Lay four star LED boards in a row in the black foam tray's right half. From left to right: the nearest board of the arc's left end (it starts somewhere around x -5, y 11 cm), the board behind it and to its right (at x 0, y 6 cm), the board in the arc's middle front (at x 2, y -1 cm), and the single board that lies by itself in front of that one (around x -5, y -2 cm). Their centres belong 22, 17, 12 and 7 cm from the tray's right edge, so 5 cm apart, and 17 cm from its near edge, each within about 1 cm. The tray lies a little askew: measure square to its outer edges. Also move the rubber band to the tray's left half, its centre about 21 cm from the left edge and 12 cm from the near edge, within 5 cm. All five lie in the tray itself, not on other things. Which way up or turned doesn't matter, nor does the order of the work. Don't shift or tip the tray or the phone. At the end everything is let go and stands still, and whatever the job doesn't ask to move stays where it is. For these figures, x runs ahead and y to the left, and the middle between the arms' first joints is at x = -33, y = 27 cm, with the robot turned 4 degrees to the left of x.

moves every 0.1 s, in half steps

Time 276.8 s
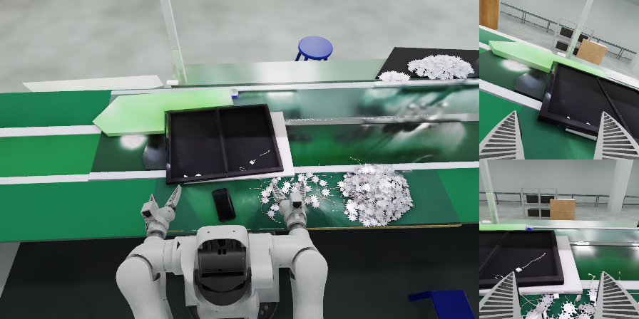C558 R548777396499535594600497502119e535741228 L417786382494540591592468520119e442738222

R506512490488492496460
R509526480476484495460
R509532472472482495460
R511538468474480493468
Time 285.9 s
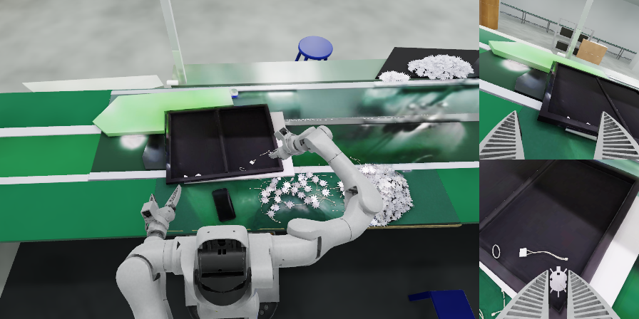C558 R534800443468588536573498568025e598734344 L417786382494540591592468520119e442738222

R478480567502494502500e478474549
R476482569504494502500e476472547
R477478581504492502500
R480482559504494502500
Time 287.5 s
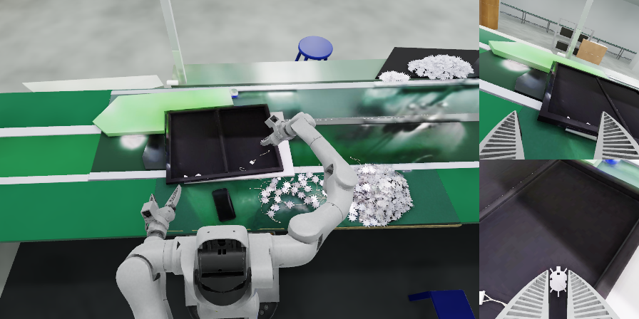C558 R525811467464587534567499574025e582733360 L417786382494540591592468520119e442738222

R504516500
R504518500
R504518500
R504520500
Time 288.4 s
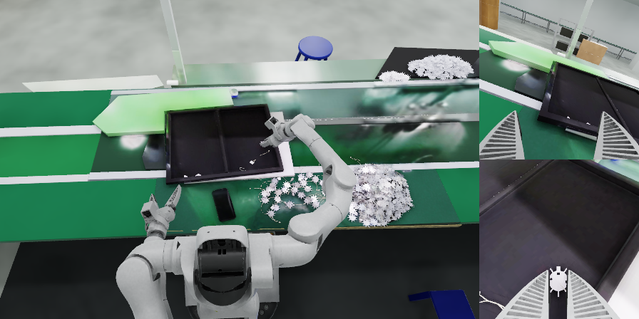C558 R524814467464587534567499574024e582734360 L417786382494540591592468520119e442738222

R504508500
R504504500
hold
hold
hold
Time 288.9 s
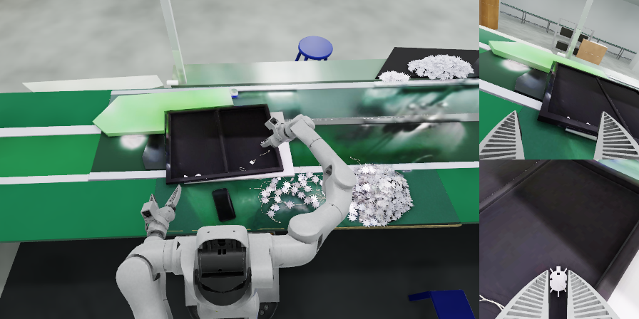C558 R525815467464587534567499574024e582734360 L417786382494540591592468520119e441739222

R500500500500500500515 L516502501496514506460
R500498500500500500515 L530504505494530510460
R500476502500500500510 L552502512494536512460e396526507
R500454502 L565502516494536512465e386528516
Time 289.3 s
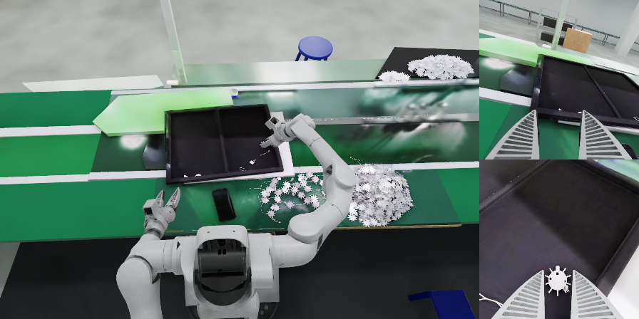C558 R526813467465587534567498574038e582733360 L423788382508545589597475504054e429742223

R506432502 L566504514494534512476
R512422502 L561502514496530510500
R514422504 L554502512496526508500
R534438501 L552502510496524508500
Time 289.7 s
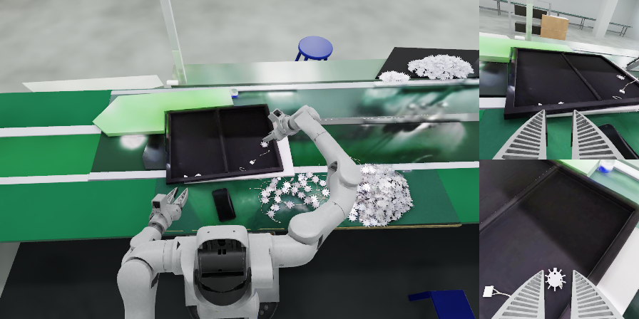C558 R529800467464587534567499574038e585728361 L434789384522549584597482486039e414748229

R556454498502504500500 L552500512496524510500
R566462496 L552502512496524510500
R536472497 L534498509500516504500e455514534
R540476499502502500500 L534498507500516504500e453512536
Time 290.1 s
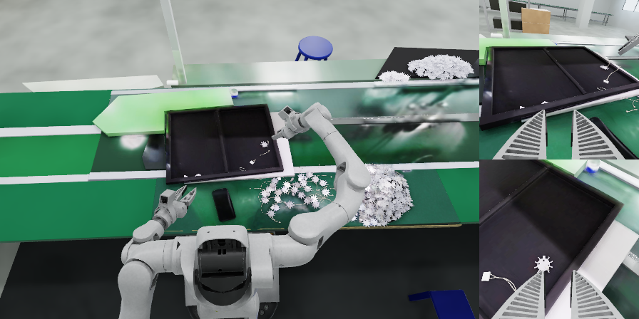C558 R539795466465587535569498573038e590724358 L442790385530552580595485473039e405753236

R554478494500502500500 L538506507496520508500
R570476496500504500500 L546506510494524510500
R544480501 L532502509498516506500
R544480499 L532500509498516506500
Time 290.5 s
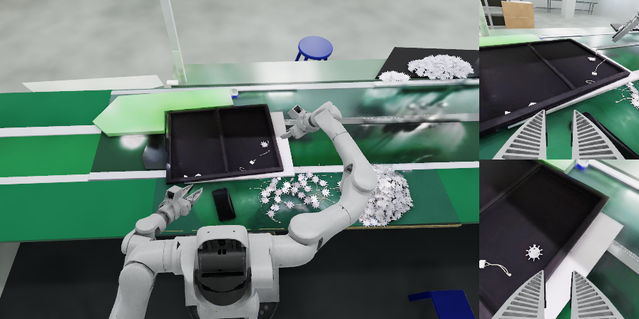C558 R550792465466587535570498572038e594722355 L450791387538556573591490461039e395758249

R556478494502504502500 L546506506496520508500
R568474496502506500500 L548504510496524510500e439512590
R560476494500504500500 L554506512494528510500e432508614
R554478498500506500500 L557510518494532514500
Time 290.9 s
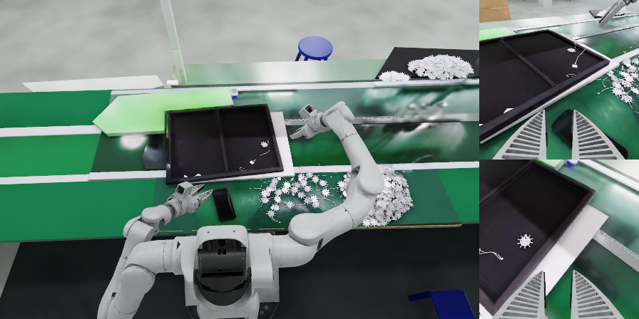C558 R563789464468587536572498569038e598720352 L462793387548562562583492444039e385761267

R530484501 L535502517498520512500
R508490502 L531500517500520512500
R500494500 L554508510496530512500
R500494500 L529504517498520510500
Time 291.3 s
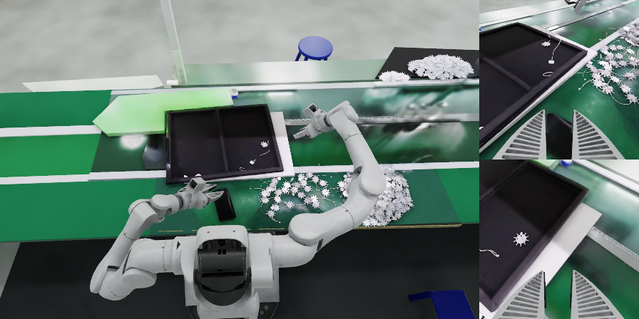C558 R566788464468587537573498568038e598719351 L472795387554566551572494431039e376758287

R498494500 L525500523500518512500e463452601
R496494500 L556508508494528514500e468440633
R496496502 L523496525502518512500
L521488533504518510500
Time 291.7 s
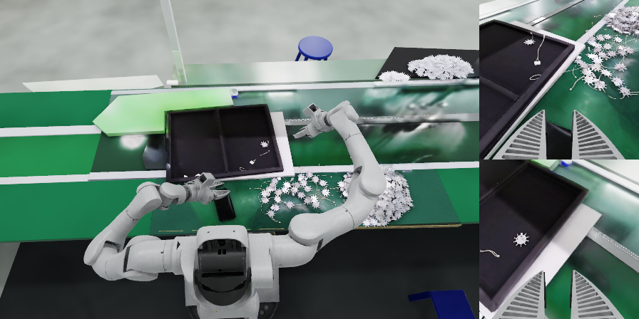C558 R566788464468587537573498568038e599719351 L481797388556572540560497420039e371748310

L556506508496528512500
L533492521500518508500
L531484529504512506500e508466570
L556502508500514506500e527478579
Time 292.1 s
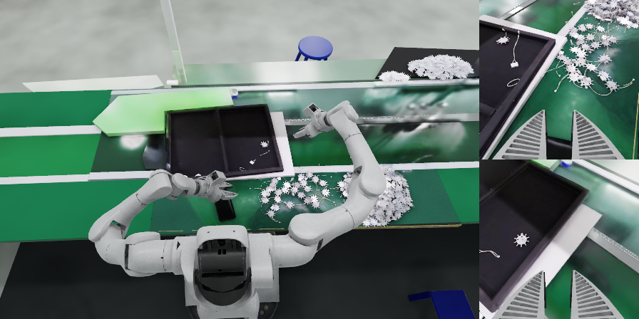C558 R565787464468587537573498568038e598719351 L491799388557577529548498412039e374743327

L569494518504516504500
L541488519504510502500
L542492511502510502500
L560506498500514504500e536478563
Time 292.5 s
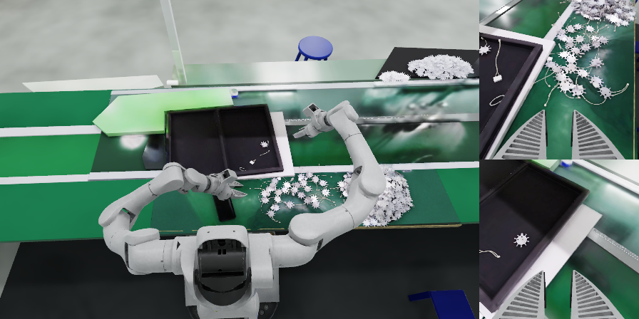C558 R565787464468587537573498568038e598719351 L500800388558578525541499409039e379741338

L570502506502516504500e544474573
L549490514504510500500
L552492508504510500500
L564504496500514504500
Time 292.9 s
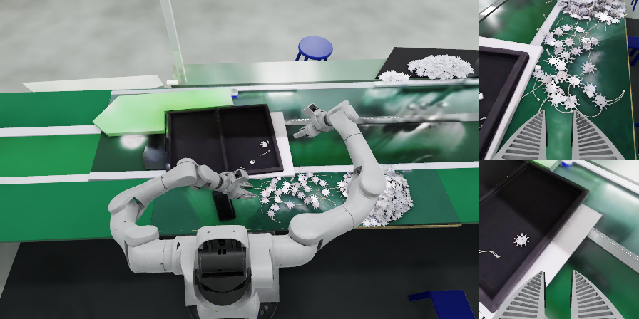C558 R565787464468587537573498568038e598719351 L513802388558579519531500405039e388737350

L574502494500518504500e558460566
L548496502502512502500e530452549
L548488510504510502500
L562500498502516504500
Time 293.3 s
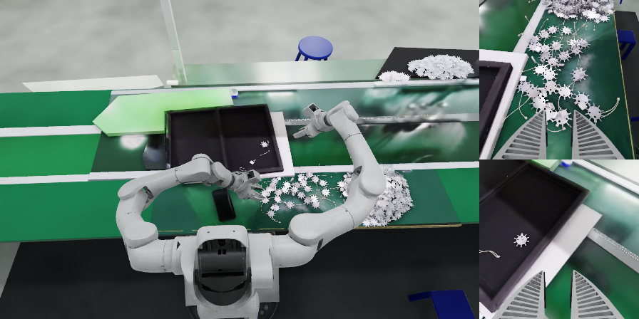C558 R565787464468587537573498568038e598719351 L524804386557581512521501402039e398731361

L566500494500518502500e558450548
L568498496500518502500e562438548
L572494502502520504500
L558492504504516504500
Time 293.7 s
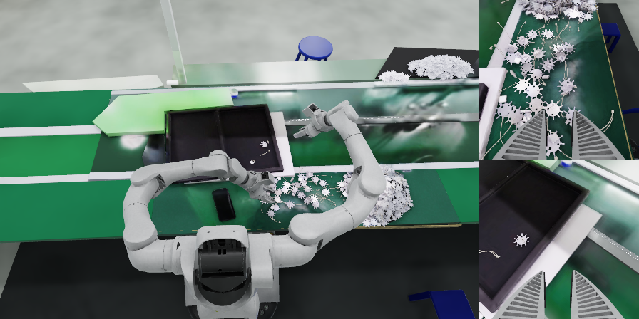C558 R565787464468587537573498568038e598719351 L537806384555583504507500400039e412721369

L558496498502520504500
L568504492500524506500e583438527
L572498496502526504500e591434521
L564494502502526504500
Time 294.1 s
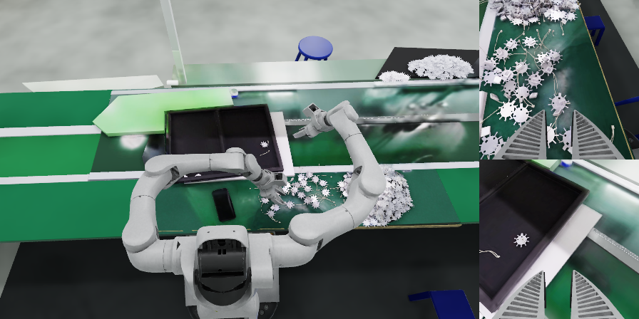C558 R565787464468587537573498568038e598719351 L548808382551586494490499400039e427712374

L540494503502516502500
L532502501502512502500
L526516497500512504500
L526512499502510502500
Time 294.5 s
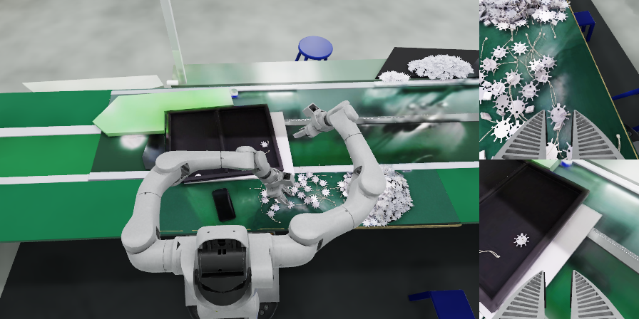C558 R565787464468587537573498568038e598719351 L554810382549587490481499402039e436708374

L520510499502506500500
L514512500
L510514500
L506514496
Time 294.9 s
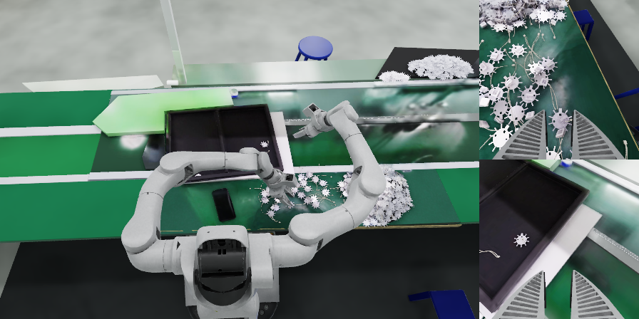C558 R565787464468587537573498568038e598719351 L557812382549587489480500402039e440708373

L504510496
L504510500
L504512500
L504512498
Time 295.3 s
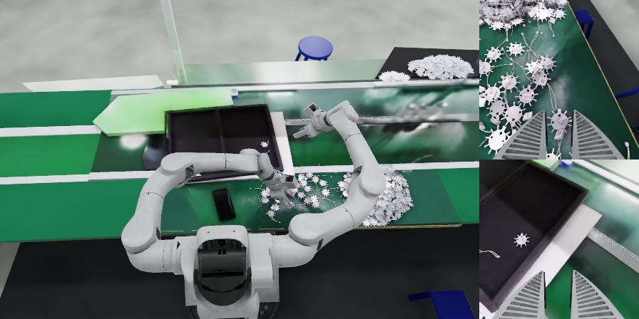C558 R565787464468587537573498568038e598719351 L557814381549587489479499402039e440709373

L504510500
L502506500
hold
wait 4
L500508500
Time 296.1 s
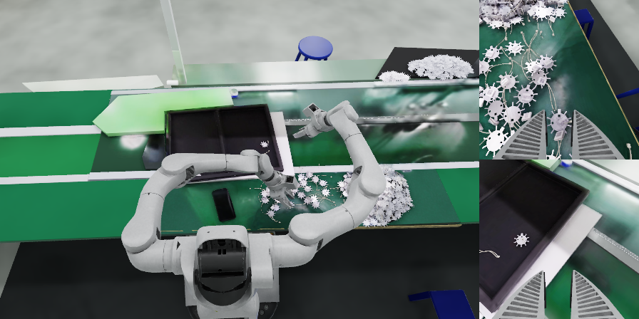C558 R565787464468587537573498568038e598719351 L557815381549587489479500402039e441710373

L500514502
L500516502
L500512502
L500508500
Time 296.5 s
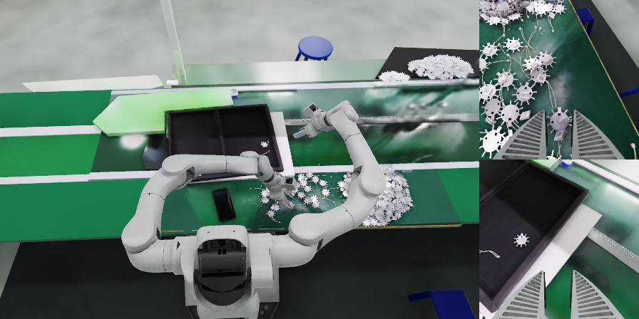C558 R565787464468587537573498568038e598719351 L557817381549587489479500402039e441711373

L500508500
L500510502
L500510502
L500508502
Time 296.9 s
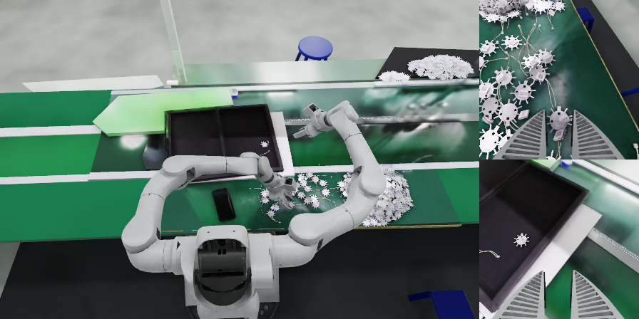C558 R565787464468587537573498568038e598719351 L557819381549587489479500402039e441712373

L500504502
hold
hold
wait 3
L500500500500500500476
